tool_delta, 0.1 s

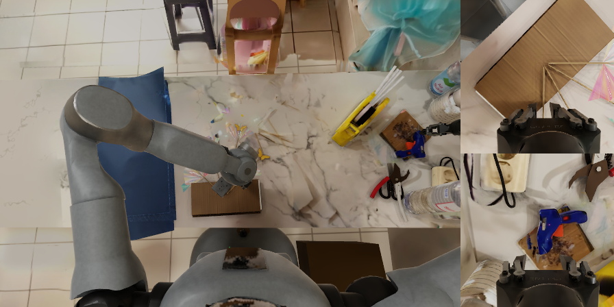R 650 965 318, -1 98 21, -100 -1 -3, 59. L -11 1017 164, 1 100 1, -75 0 66, 23. Camera 1055, -4 97 25, 100 4 0

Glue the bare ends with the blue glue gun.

R500500500500500500501 L500500492500500500501
